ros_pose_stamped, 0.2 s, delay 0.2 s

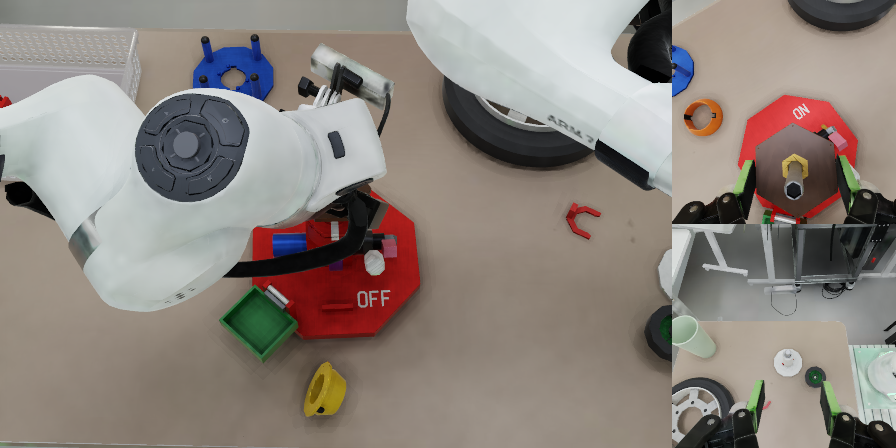R 373 -291 403, -2 -70 -71, -100 2 0, 51. L 395 9 170, 43 -24 -87, -47 -88 1, 68. Camera -13 -8 861, 47 2 -88, 2 -100 -1
right_pose: {position: {x: 0.3730, y: -0.2913, z: 0.4026}, orientation: {x: 0.648, y: -0.661, z: 0.264, w: 0.271}}
right_gripper: {position: 0.0507}
left_pose: {position: {x: 0.3950, y: 0.0087, z: 0.1701}, orientation: {x: 0.938, y: -0.233, z: 0.247, w: 0.064}}
left_gripper: {position: 0.0683}

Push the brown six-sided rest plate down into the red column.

right_pose: {position: {x: 0.3731, y: -0.2913, z: 0.4028}, orientation: {x: 0.648, y: -0.661, z: 0.264, w: 0.271}}
right_gripper: {position: 0.0511}
left_pose: {position: {x: 0.3943, y: 0.0089, z: 0.1661}, orientation: {x: 0.939, y: -0.232, z: 0.245, w: 0.065}}
left_gripper: {position: 0.0827}
